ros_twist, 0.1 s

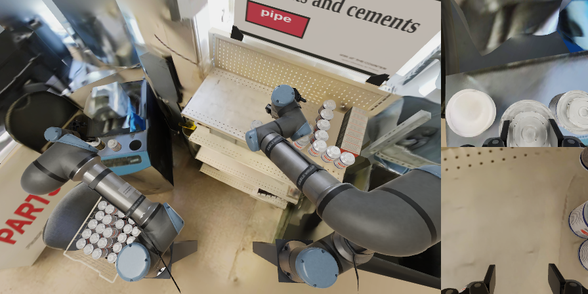R 614 -258 127, 27 -21 -94, -62 -79 0, 59. L 634 860 -185, 34 0 -94, 2 -100 1, 42. Camera 87 -2 979, 40 3 -91, 2 -100 -2

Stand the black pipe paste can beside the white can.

right_twist: {linear: {x: -0.070, y: -0.271, z: 0.011}, angular: {x: 0.00, y: 0.00, z: -0.58}}
right_gripper: {position: 0.059}
left_twist: {linear: {x: 0.000, y: 0.000, z: 0.000}, angular: {x: 0.00, y: 0.00, z: 0.00}}
left_gripper: {position: 0.002}
